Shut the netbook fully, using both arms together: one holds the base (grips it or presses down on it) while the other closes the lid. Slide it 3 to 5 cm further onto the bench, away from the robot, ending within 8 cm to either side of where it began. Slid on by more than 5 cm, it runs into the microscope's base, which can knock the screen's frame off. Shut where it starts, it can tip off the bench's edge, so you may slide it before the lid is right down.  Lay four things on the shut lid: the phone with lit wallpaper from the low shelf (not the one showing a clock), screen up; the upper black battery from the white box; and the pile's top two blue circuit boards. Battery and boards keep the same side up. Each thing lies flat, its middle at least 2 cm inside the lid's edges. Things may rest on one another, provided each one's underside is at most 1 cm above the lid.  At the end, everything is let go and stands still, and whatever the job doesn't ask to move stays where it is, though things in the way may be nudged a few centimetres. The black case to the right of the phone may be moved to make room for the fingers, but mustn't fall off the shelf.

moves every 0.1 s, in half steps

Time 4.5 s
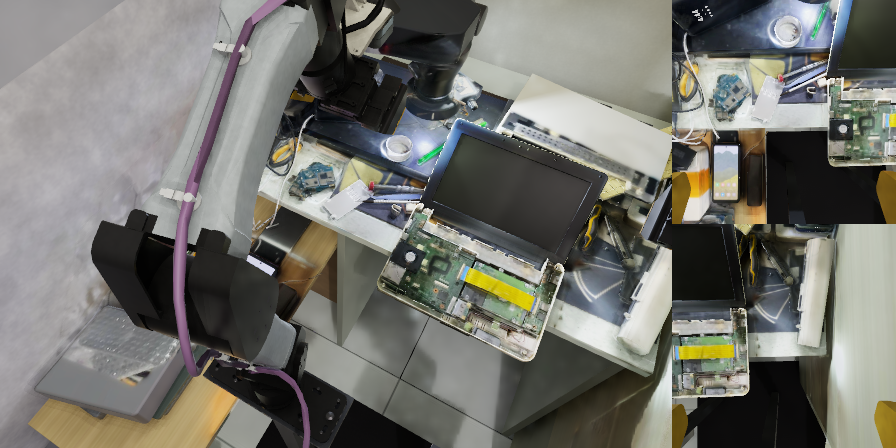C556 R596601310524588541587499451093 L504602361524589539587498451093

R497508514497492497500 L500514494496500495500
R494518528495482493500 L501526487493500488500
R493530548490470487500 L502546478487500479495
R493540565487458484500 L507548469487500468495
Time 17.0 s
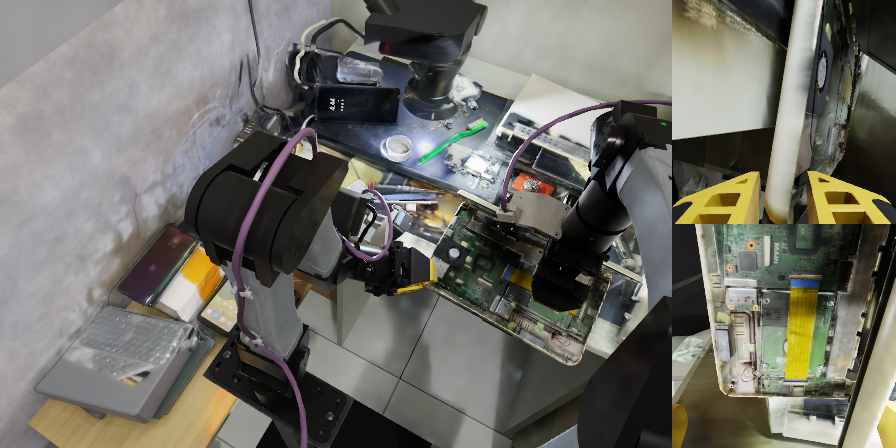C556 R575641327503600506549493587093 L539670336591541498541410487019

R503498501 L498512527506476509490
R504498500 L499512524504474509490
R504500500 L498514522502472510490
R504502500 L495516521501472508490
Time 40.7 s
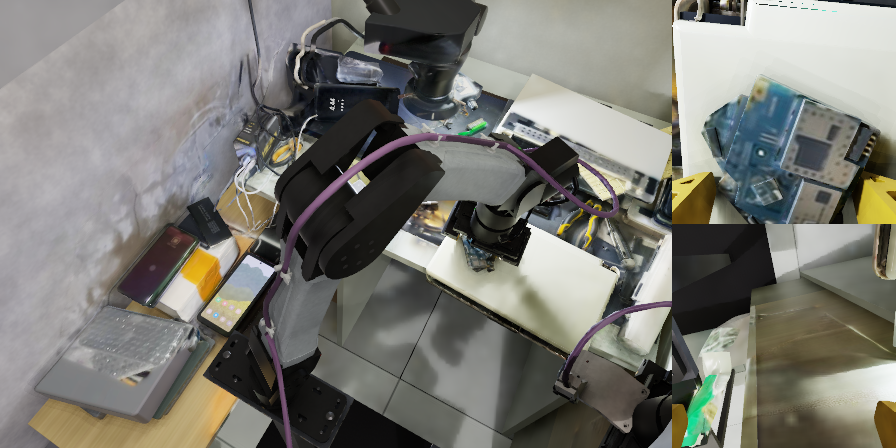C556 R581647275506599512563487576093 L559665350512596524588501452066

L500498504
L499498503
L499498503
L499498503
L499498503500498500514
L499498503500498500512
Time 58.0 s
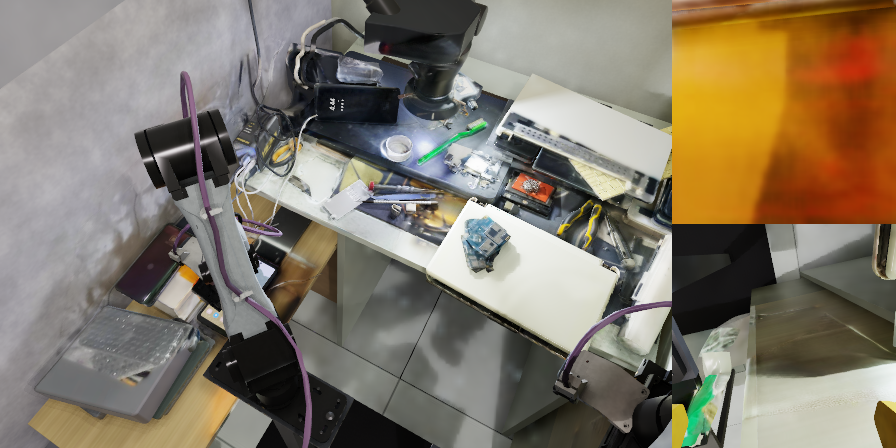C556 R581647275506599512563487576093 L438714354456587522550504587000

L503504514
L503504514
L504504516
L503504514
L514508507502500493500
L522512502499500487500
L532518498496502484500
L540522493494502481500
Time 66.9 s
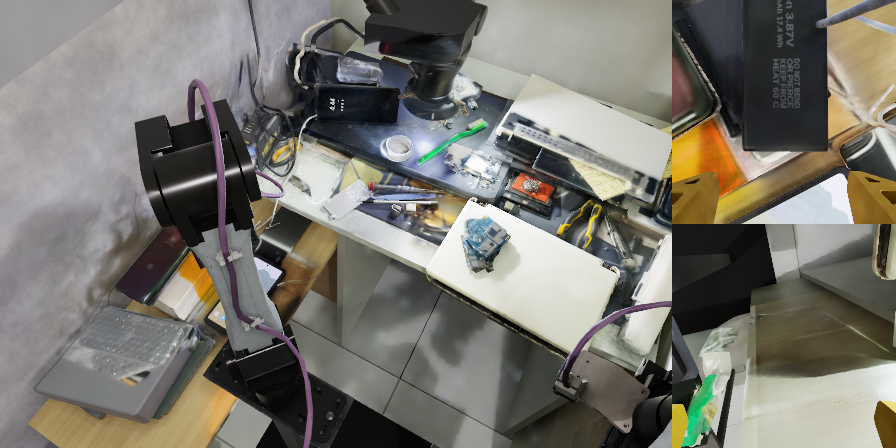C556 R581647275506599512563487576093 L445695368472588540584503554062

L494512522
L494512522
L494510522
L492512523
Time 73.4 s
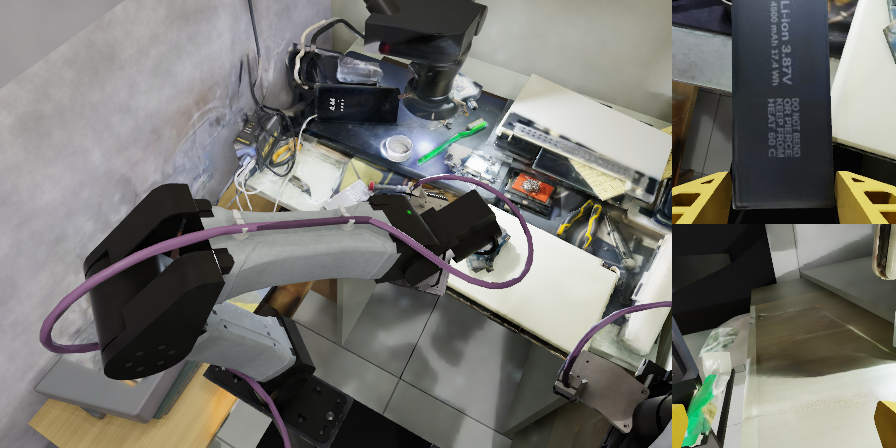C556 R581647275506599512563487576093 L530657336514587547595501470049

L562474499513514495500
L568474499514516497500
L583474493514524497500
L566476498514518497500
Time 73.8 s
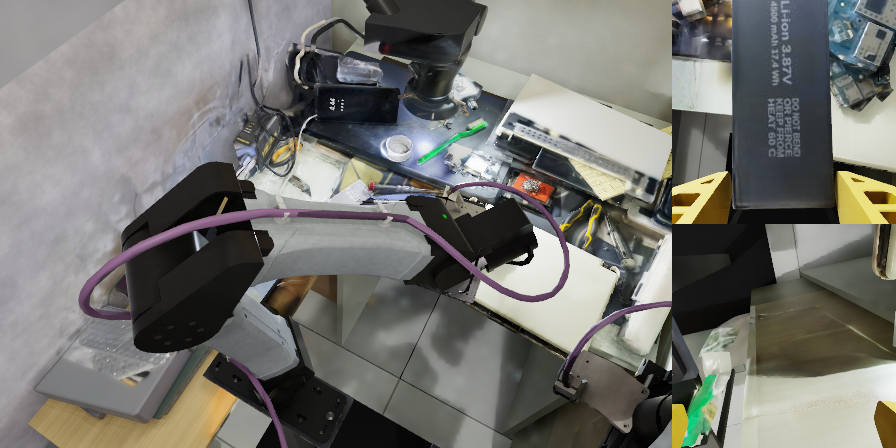C556 R581647275506599512563487576093 L541656334520587546592501460049

L565478496514518497500
L571482494512520497500
L580484490512522497500
L584496488511518496500
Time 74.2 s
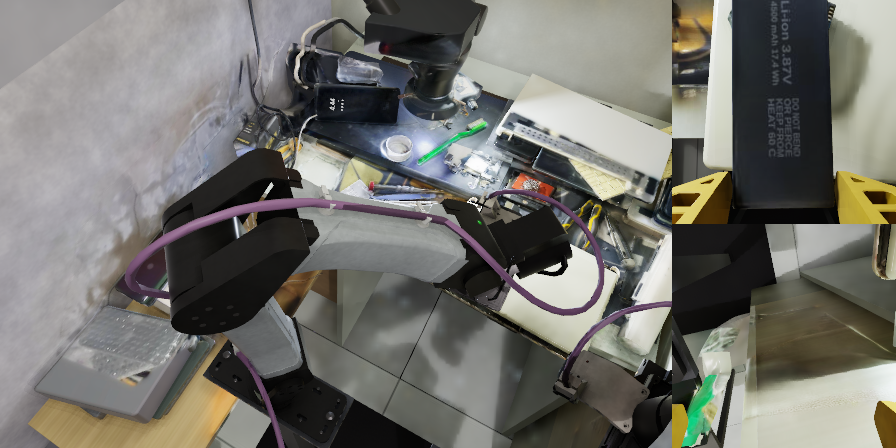C556 R581647275506599512563487576093 L550656332524586545587501451049

L580504485511512496500
L574510486509508496500
L563510490509504496500
L552506495510498494500
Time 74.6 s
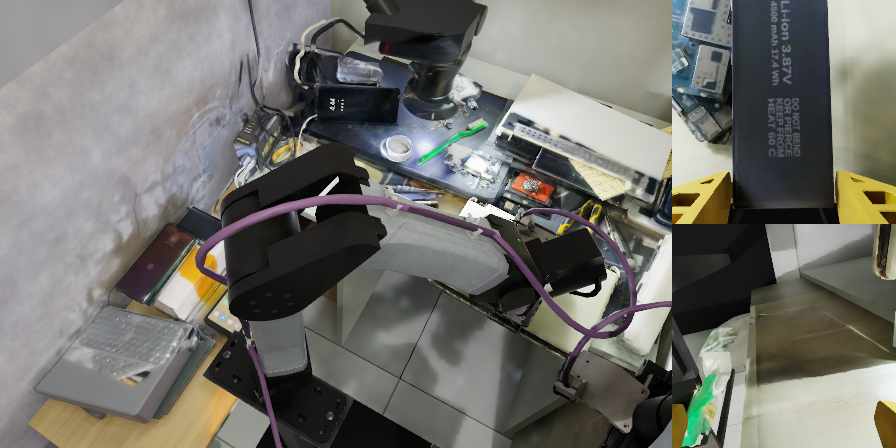C556 R581647275506599512563487576093 L561661329527586543583502444049

L542502498510496492500
L536500499510494494500
L526494505510494494500
L519494505510492494500
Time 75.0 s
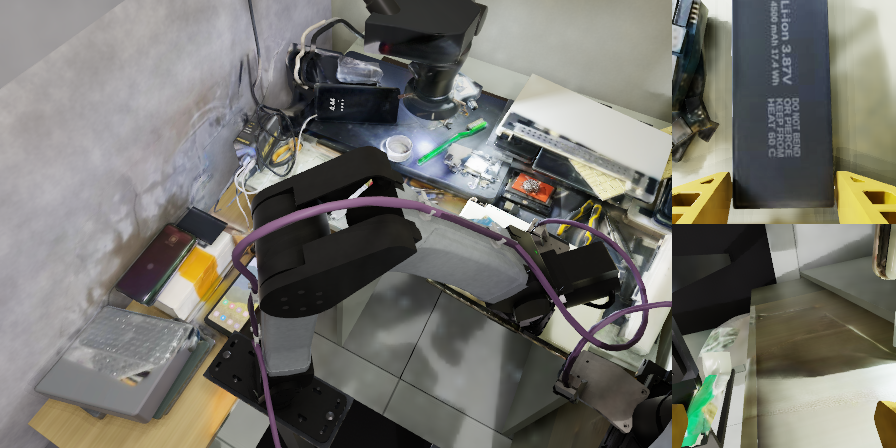C556 R581647275506599512563487576093 L566664327528586543582502443049

L511496506510492494500
L509500507509492494500
L509504505509494494500
L504506505509494496500
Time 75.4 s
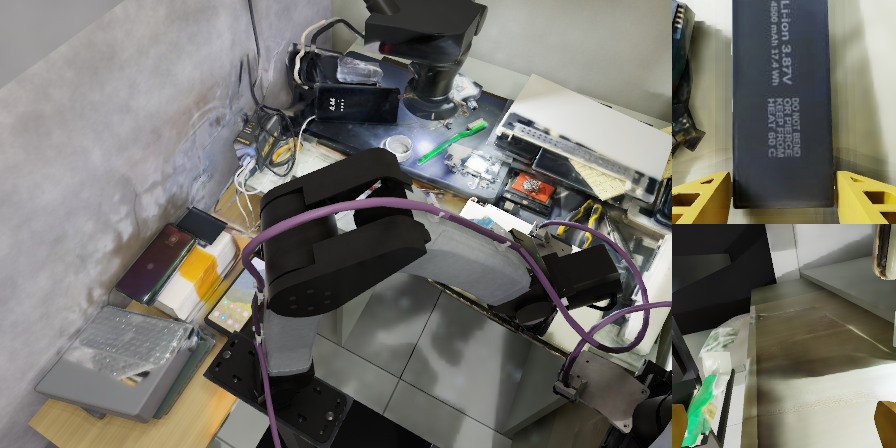C556 R581647275506599512563487576093 L569665328529585544582501443049

L501508504507494497500
L497506503508494499500
L493504503509494501500
L488504503507494502500
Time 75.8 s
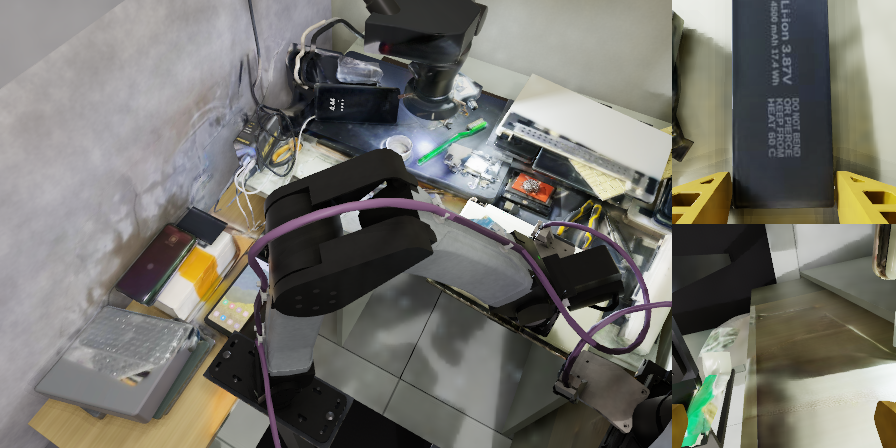C556 R581647275506599512563487576093 L570666328531584544582500443049

L488504503507494502500
L488504503508492503500
L486504503508492503500
L486504503508494503500
L486504503506494504500
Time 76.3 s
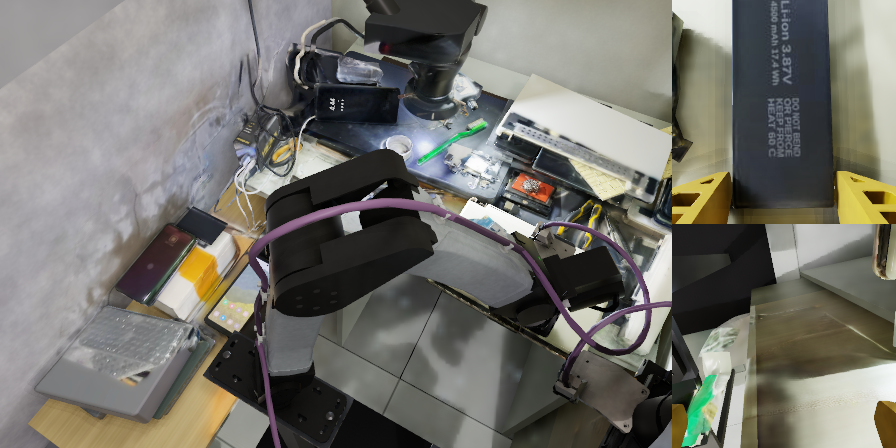C556 R581647275506599512563487576093 L570666328531584544582500443049

L486504503506494504500
L486504503506494504500
L486504503506494504500
L486504503506494504500
L487504501505494502500
L487504501505496502500
L487504501
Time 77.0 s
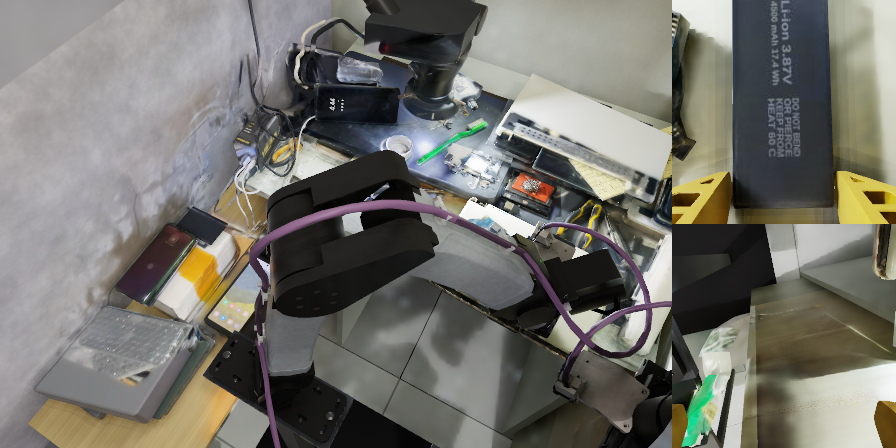C556 R581647275506599512563487576093 L570666328530583546583501445049

L487504501
L489504500
L489504500
L489504500
L489504500
L491504499
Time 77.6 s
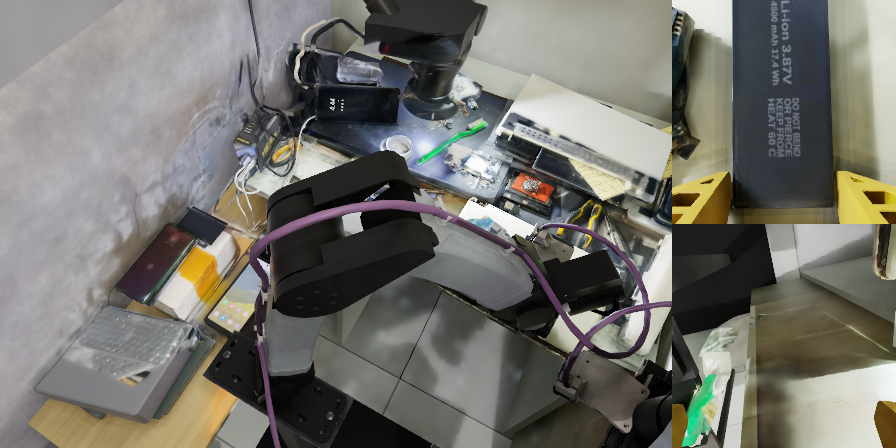C556 R581647275506599512563487576093 L569666328529583547584501445049

L493502498
L493502498
L493502498
L493502498
L493502498499500503514
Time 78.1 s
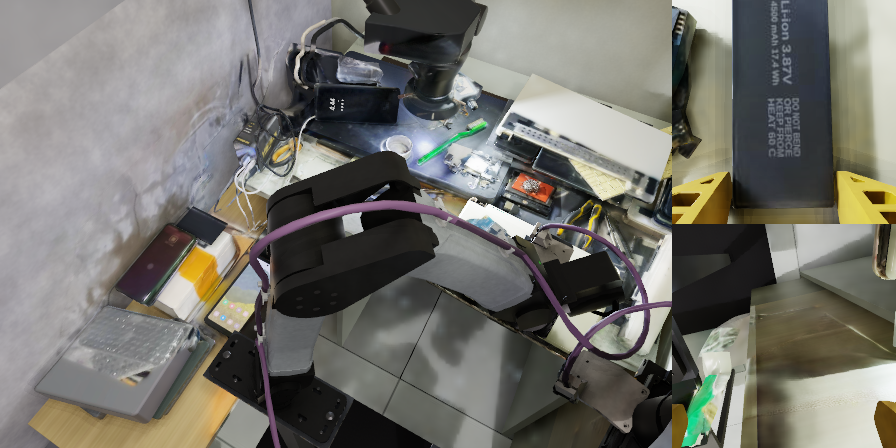C556 R581647275506599512563487576093 L569666328529583548584502445051

L493502498499500503512
L493502498499500503507
L493502498
L493502498
L493502498
L496474500
L496446500
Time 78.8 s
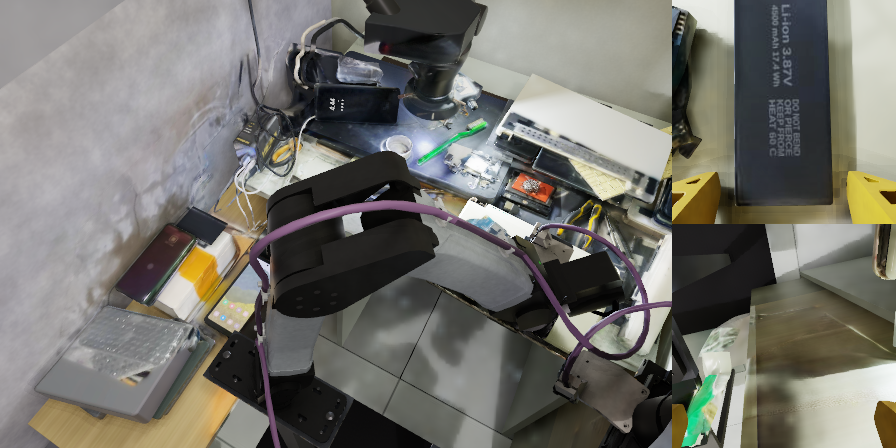C556 R581647275506599512563487576093 L569666328528583548584503445061

L492424501
L491406504
L472416511498500494500
L448438516495500498500
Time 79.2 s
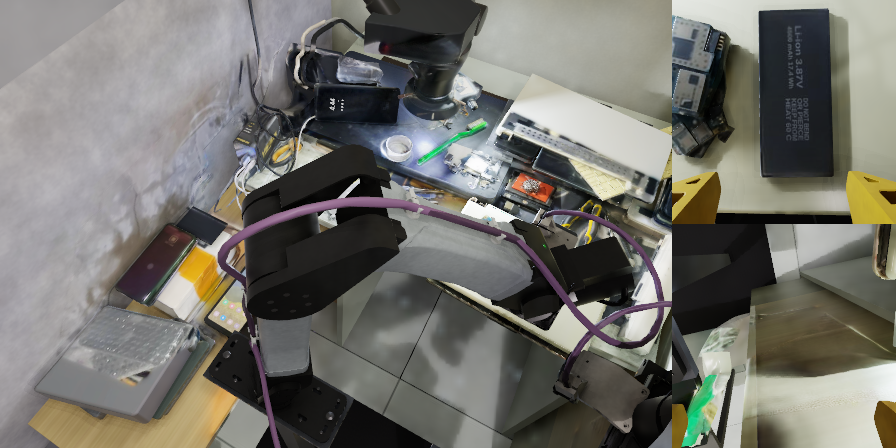C556 R581647275506599512563487576093 L566657329528583548584503446061

L425464521491500504509
L407490522488502507509
L401502516485506510505
L435502504488508507500
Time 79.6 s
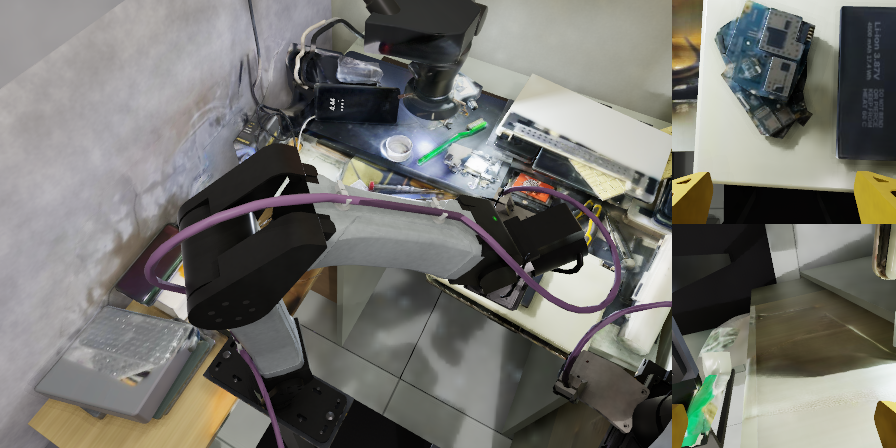C556 R581647275506599512563487576093 L552654334524586546587503450070

L441496502487510505505
L437498504487510505505
L416500510485508506500
L437496504489510504500
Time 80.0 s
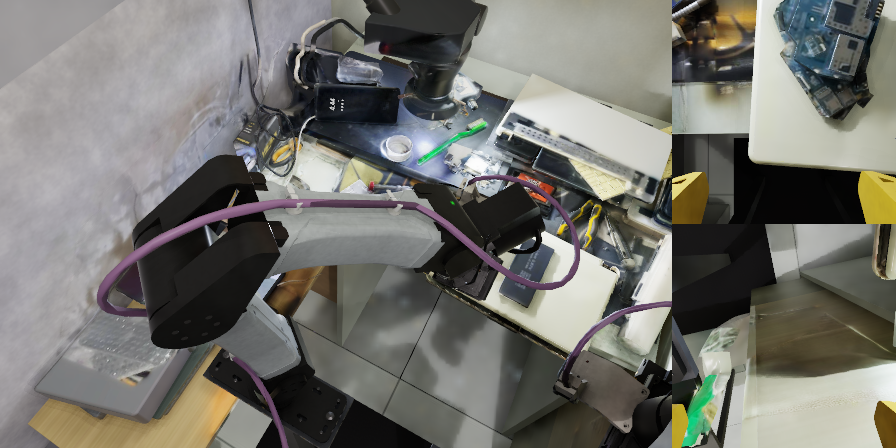C556 R581647275506599512563487576093 L541655337521588543587503451074

L442496499488512503506
L436500502486512503506
L419502506484510504500
L440498500488512503500
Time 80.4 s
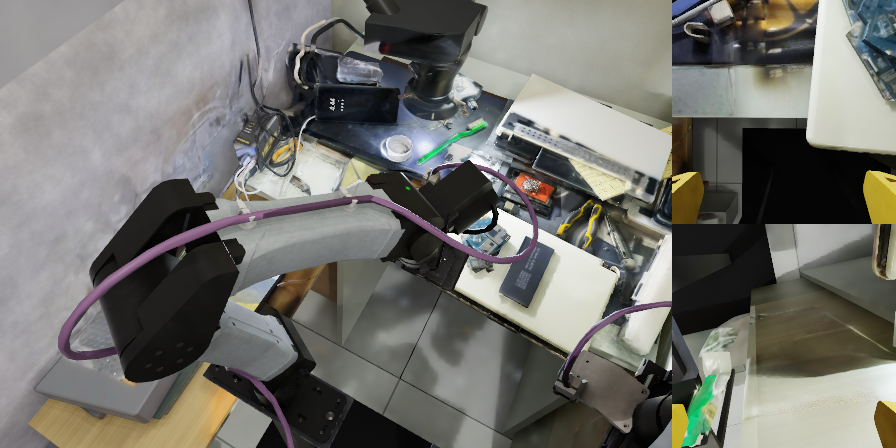C556 R581647275506599512563487576093 L531655339519590540588503452079

L445500496488514503506
L438502496486516503506
L422504503484512504500
L445500496488514503500
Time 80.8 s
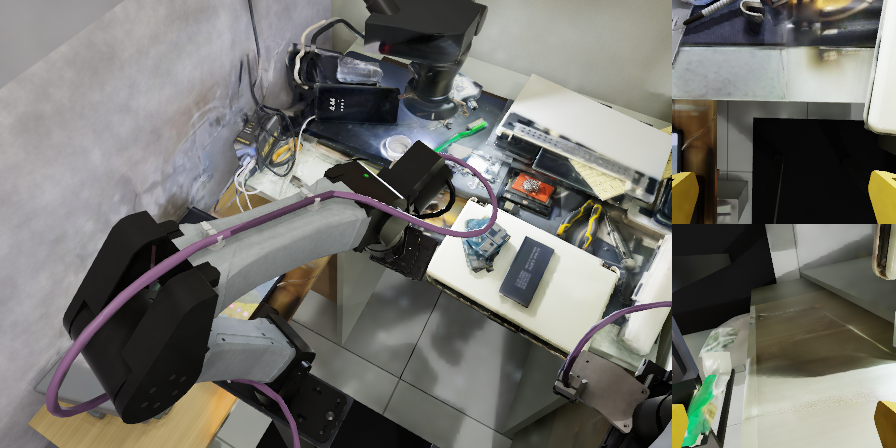C556 R581647275506599512563487576093 L518655343515592537589504454085

L450504492487518501508
L443510492486518501508
L425512500486514501500
L450506494489516500500
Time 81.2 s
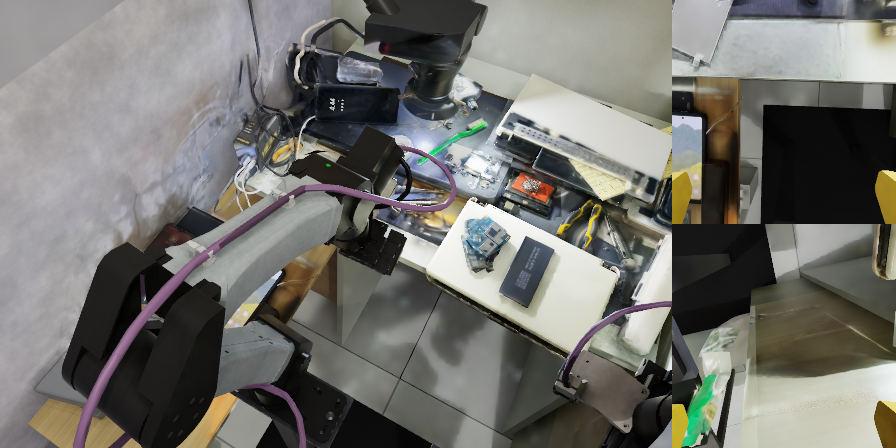C556 R581647275506599512563487576093 L506657345511594532589505455092

L456508492488520498500
L452512493488520496500
L433518499486514497500
L458512493490516496500
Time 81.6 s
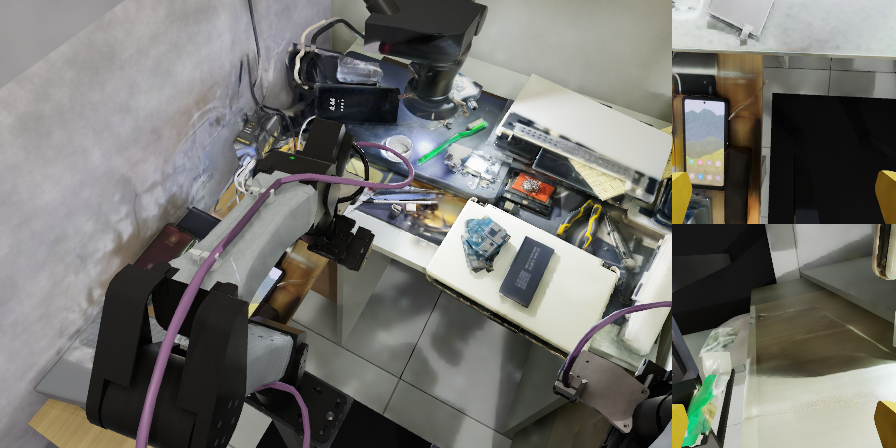C556 R581647275506599512563487576093 L494659347509596528590505456092

L464518491490520496500
L458526493488520496500
L438534496486516497500
L462524498490516496500
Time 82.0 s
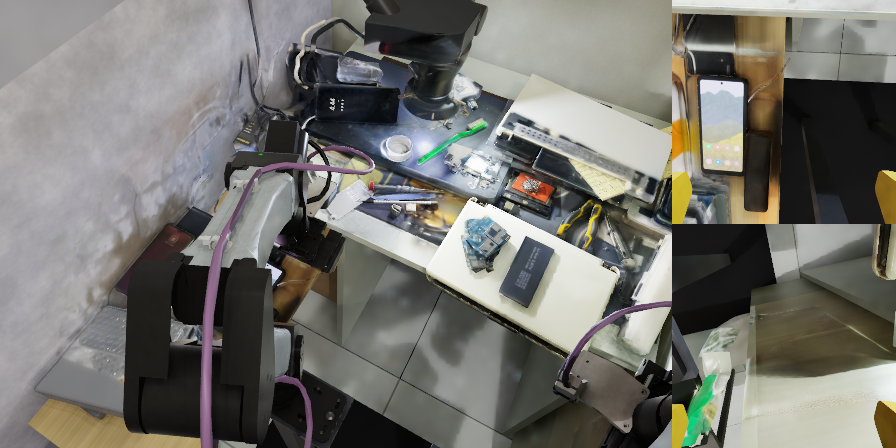C556 R581647275506599512563487576093 L484663347506597522590504456092

L467522503493520494500
L462524507495520493500
L442532512493514494500
L465522514499514492500
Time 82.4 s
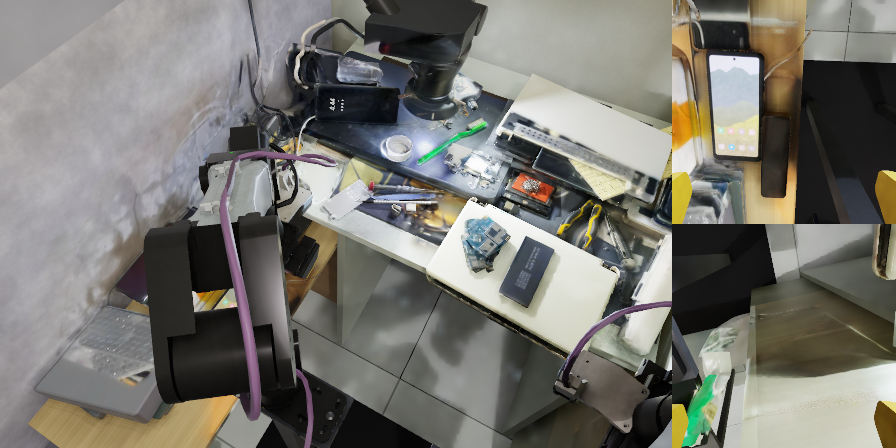C556 R581647275506599512563487576093 L474668346504599514589502455092

L466524518502516493500
L460526524504516494500
L445536524500512494500
L462524524504512494500
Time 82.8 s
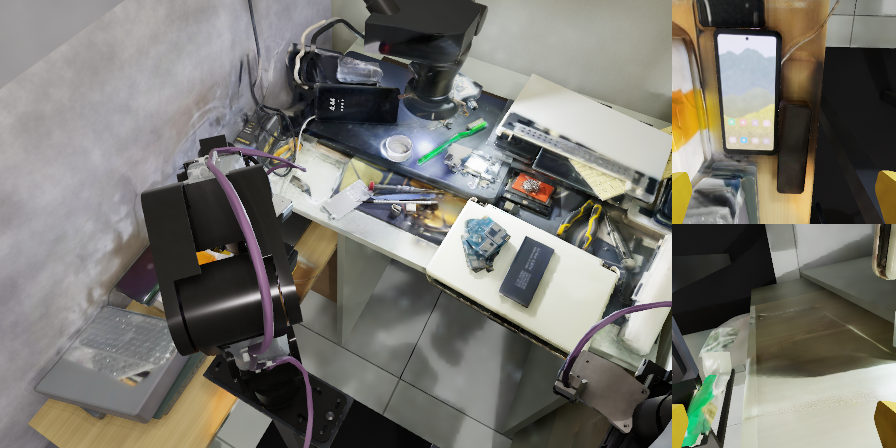C556 R581647275506599512563487576093 L465674346505600508589500454092

L469530530509514494500
L469540536511514496500
L463560532507510495500
L472574528507508495500
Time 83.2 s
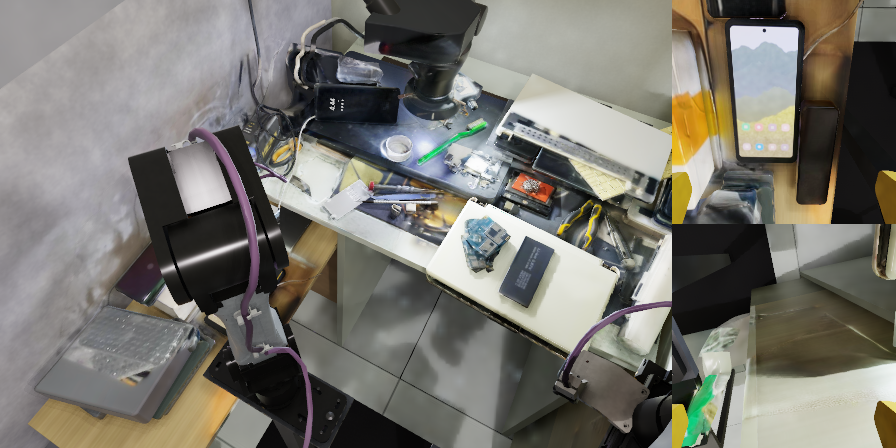C556 R581647275506599512563487576093 L459682348505600507588499452092

L483574528509508496500
L491568525511508496500
L493554524512508497500
L493534524514506497500
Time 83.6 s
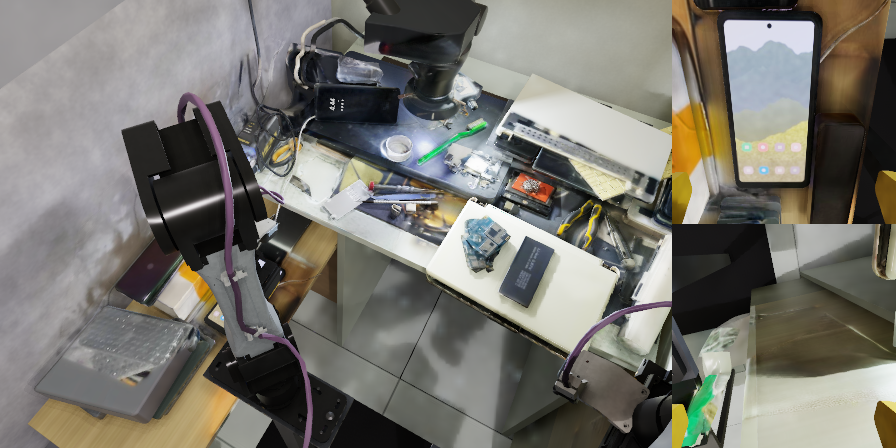C556 R581647275506599512563487576093 L458693349505600507587499451092

L495526521512506497500
L498526518509504496500
L503528512506504493500
L503526507504504494500
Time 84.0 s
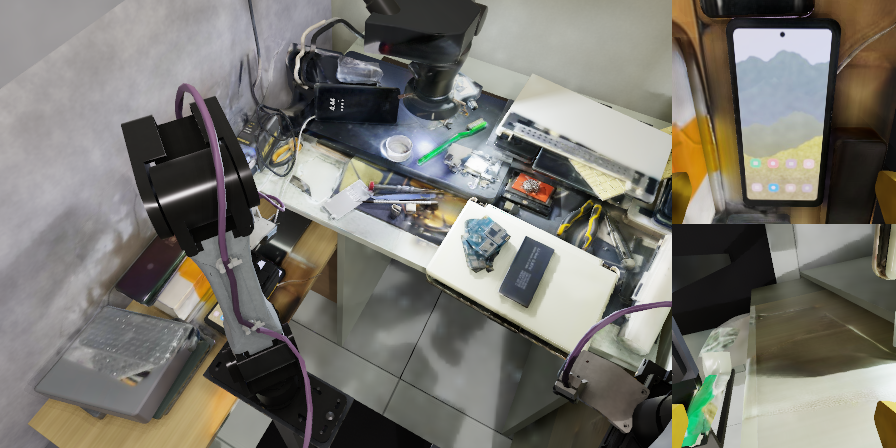C556 R581647275506599512563487576093 L456697351503600509587502450092

L503522507506504493500
L502520506506504493500
L504522505504504494500
L506522504503504492500
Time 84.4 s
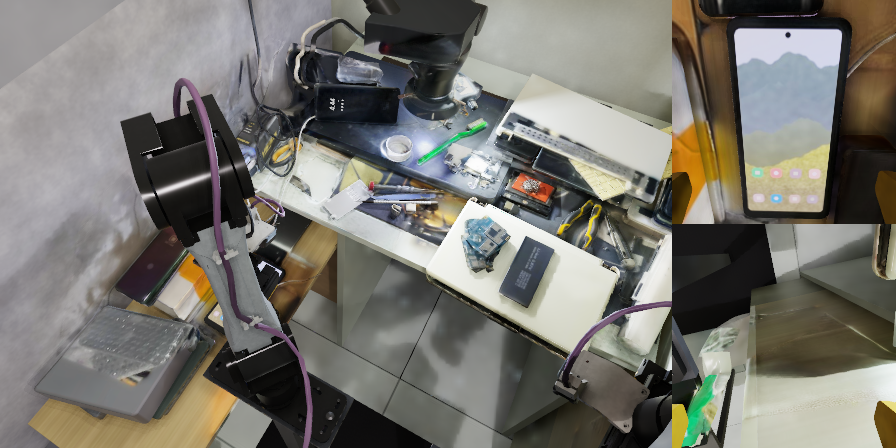C556 R581647275506599512563487576093 L456700351503599510587502451092

L506516504503506492500
L508510503503506492500
L508504503503504492500
L507504502503504492500
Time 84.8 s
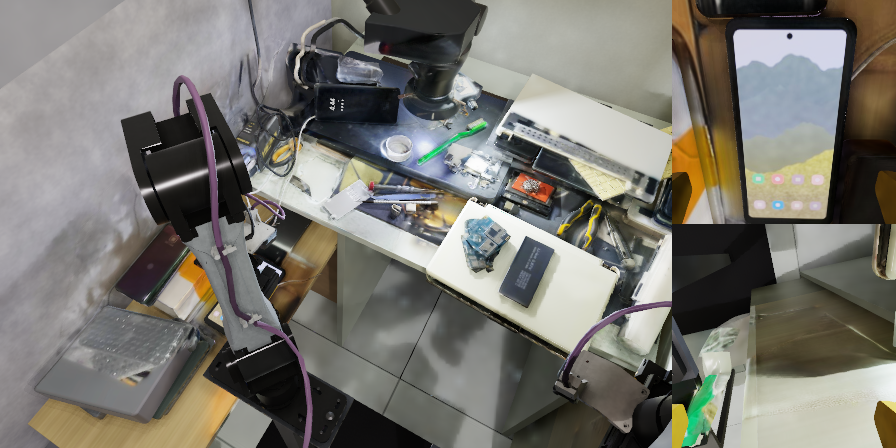C556 R581647275506599512563487576093 L456701352503599510587502450092

L509504501503504492500
L509504501503504492500
L508504499502504493500
L510504498501504491500
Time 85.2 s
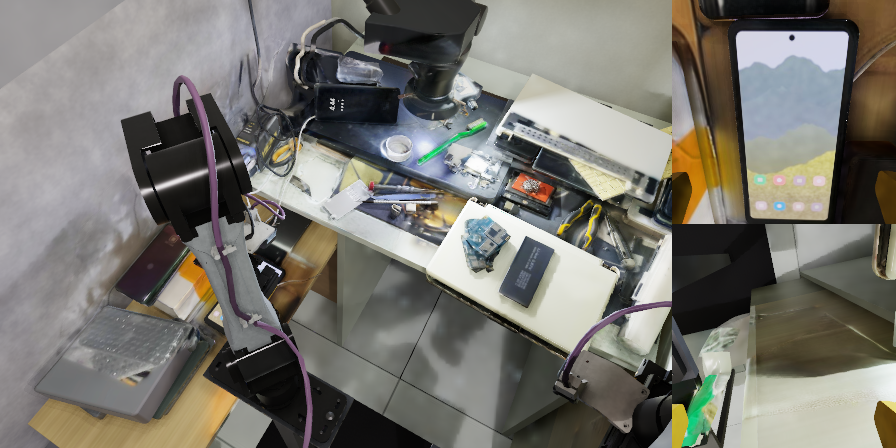C556 R581647275506599512563487576093 L455701352503599511587503450092

L510504498501504491500
L510504498501504491500
L510504498501504491500
L510504498501504491500
L508502499502504493500
L509500501502504493500
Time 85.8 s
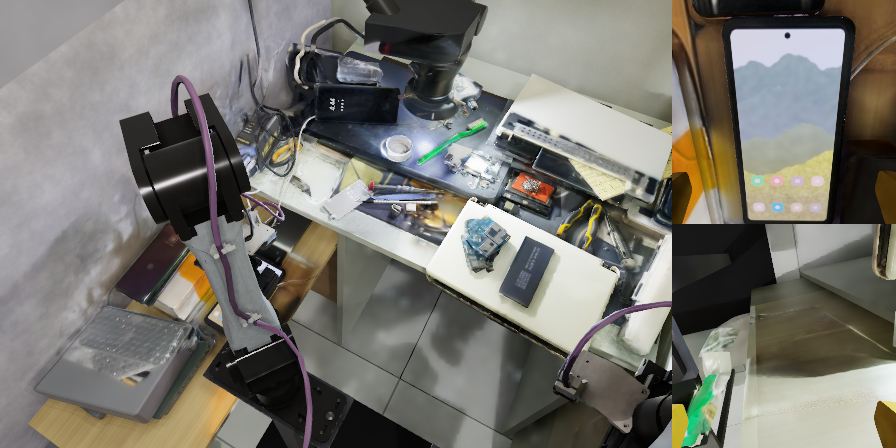C556 R581647275506599512563487576093 L456702351504599510586502450092

L507500502502502495500
L507500502
L507500502
L504500500
L504500500
L504500500
L506500500
L506500500
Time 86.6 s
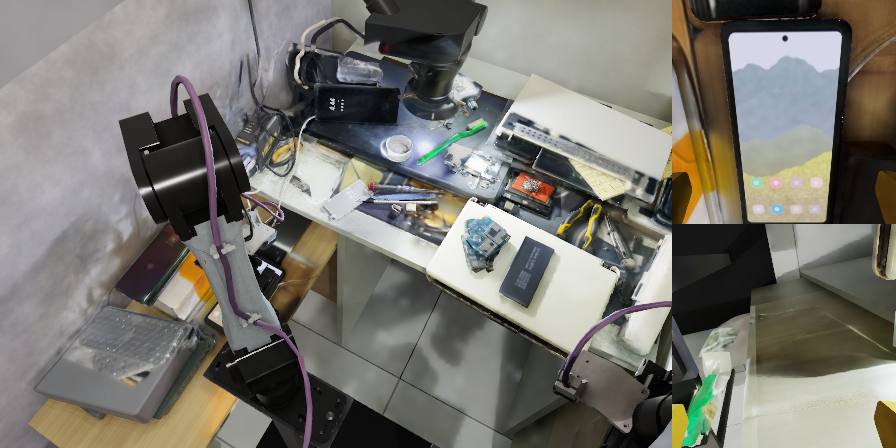C556 R581647275506599512563487576093 L456702352505599511586501449092

L504500500
L504500500
L504500500
hold
L504520500504500505500
L504538500508500510500
L502540499508500510500
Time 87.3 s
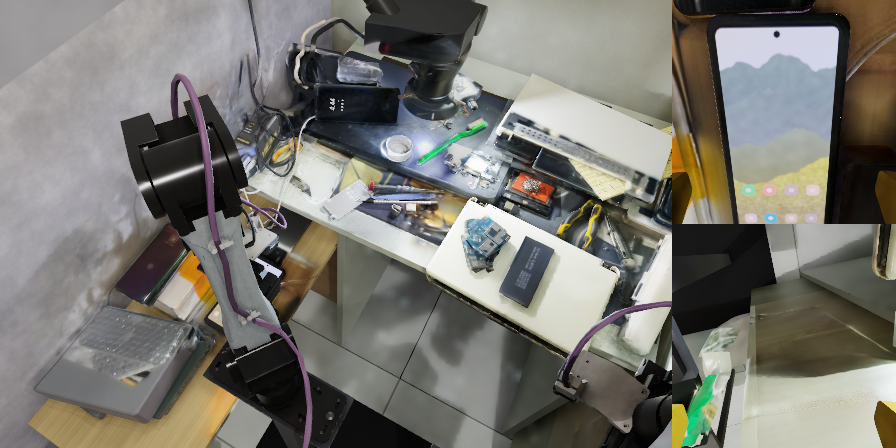C556 R581647275506599512563487576093 L457705350505599511586501449092

L497536508509500512500
L489526522510500513500
L487522522510498513500
L489522515507498512500
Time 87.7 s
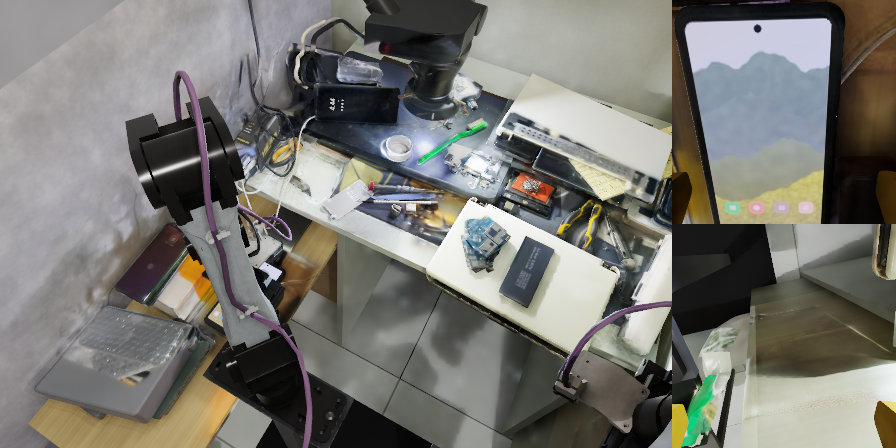C556 R581647275506599512563487576093 L458709349505599512585502448092

L489526515507498512500
L487530516506498510500
L482534514505498513500
L473532502498498518500
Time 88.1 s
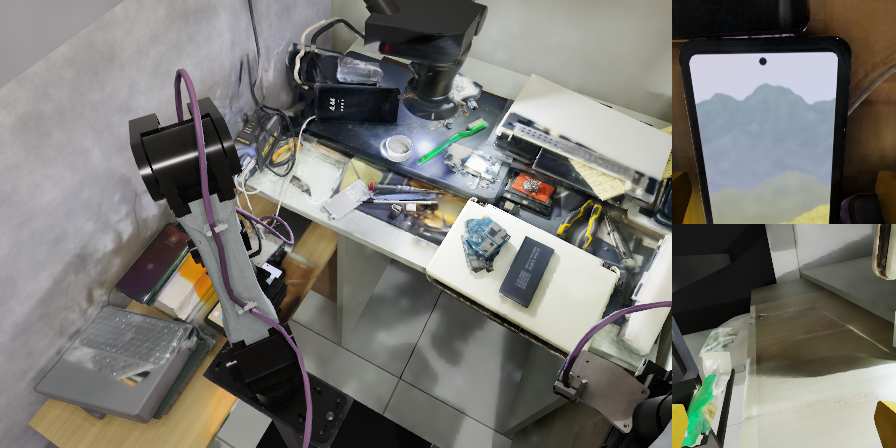C556 R581647275506599512563487576093 L459712352507598517586503448092

L473520496493498514500
L476508505494498507500
L480510504492500501500
L482510503490498496500
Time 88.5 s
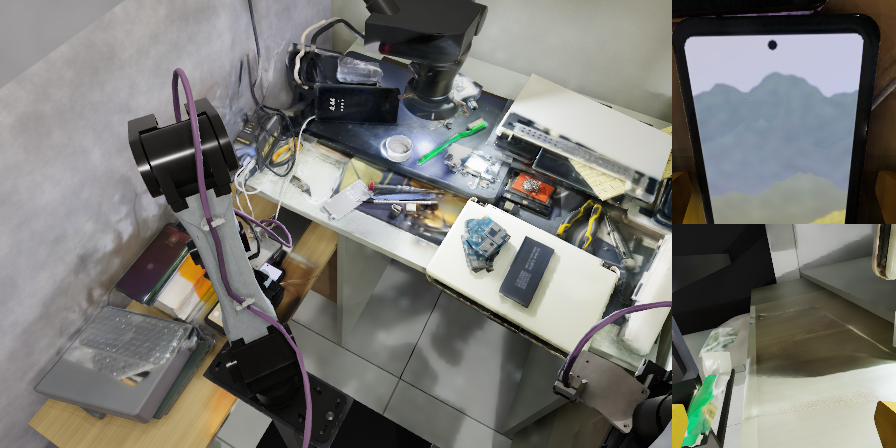C556 R581647275506599512563487576093 L457714352505599515586504449092

L489504500490500497500
L495500498492500497500
hold
hold
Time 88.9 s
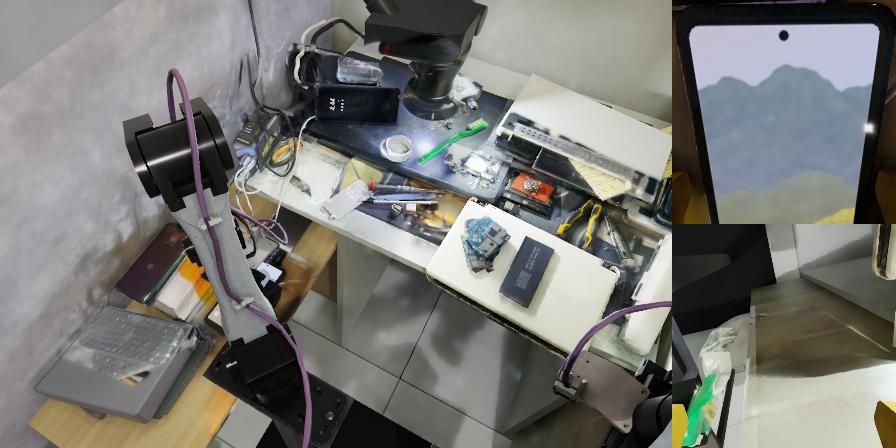C556 R581647275506599512563487576093 L456714352506599513586501449092

hold
hold
hold
hold
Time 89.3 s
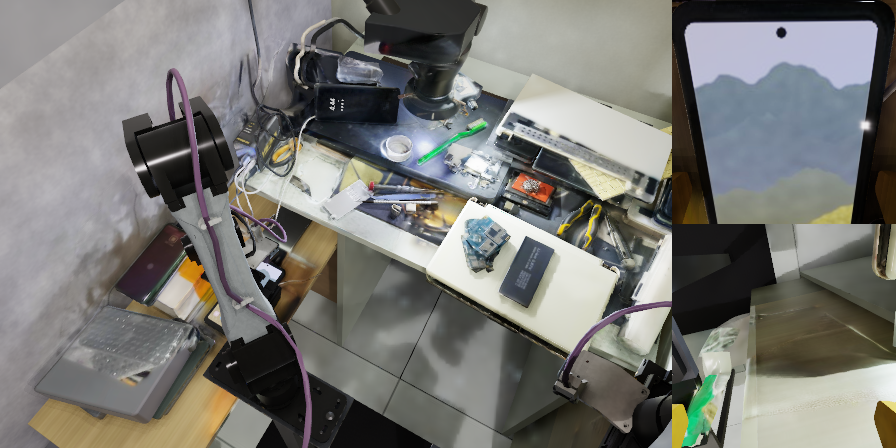C556 R581647275506599512563487576093 L456714351507599511586500449092

L499500503
L497500503
L497500503
L498500505501500502492
L498500505501500502492
